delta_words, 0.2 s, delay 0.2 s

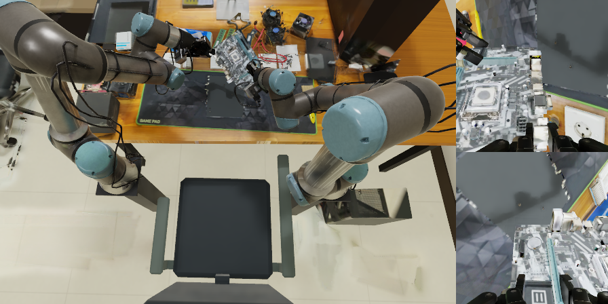R 111 924 671, -20 75 63, -59 -60 53, 41. L -65 900 766, 72 66 19, -69 72 8, 19. Camera 1066, 1 94 34, 100 -1 0

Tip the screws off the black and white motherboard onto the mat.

R left 6 up 2 near 6 tipaway 14 ccw 6 tipright 6 close 40 L left 15 up 1 near 30 tipaway 14 ccw 5 tipright 7 close 19
